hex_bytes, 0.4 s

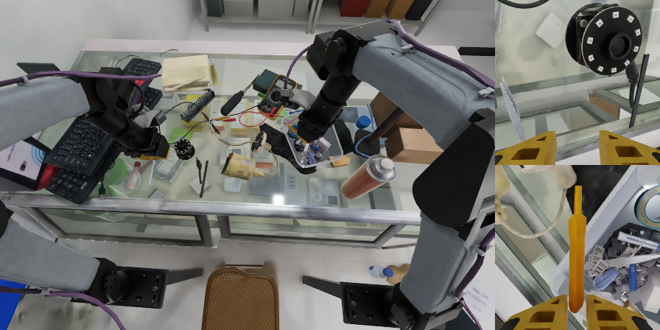R 141 469 295, -22 97 -12, 62 23 75, 8. L -245 507 264, 29 96 -4, 95 -29 -9, 25. Camera 585, -2 91 42, 100 2 0

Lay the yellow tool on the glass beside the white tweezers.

90867F765A87A69942F7E8A0A137624EB86B876B84
